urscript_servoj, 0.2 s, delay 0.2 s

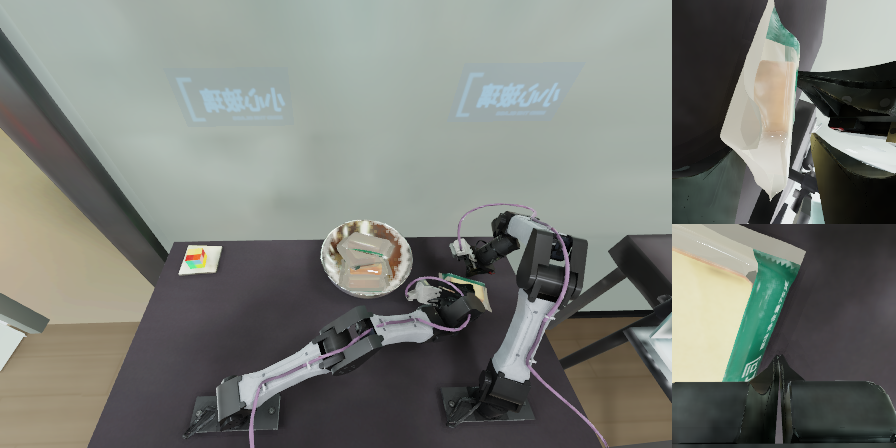R joints -19 125 90 -67 -28 -112, 368 -387 23, -1 50 -87, 100 0 -1, 0. L joints -73 160 130 -2 -39 -114, 290 -344 42, 79 -44 -42, 39 -16 91, 56. Camera -127 66 863, 66 -2 -75, -3 -100 0
servoj([-0.3361, 2.1730, 1.5760, -1.1672, -0.4830, -1.9521]) # right
rq_move(255) # right
servoj([-1.2680, 2.7879, 2.2626, -0.0386, -0.6722, -1.9937]) # left
rq_move(91) # left

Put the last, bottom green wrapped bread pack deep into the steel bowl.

servoj([-0.3361, 2.1731, 1.5802, -1.1672, -0.4830, -1.9603]) # right
servoj([-1.2662, 2.7899, 2.2620, -0.0464, -0.6695, -1.9936]) # left
rq_move(90) # left
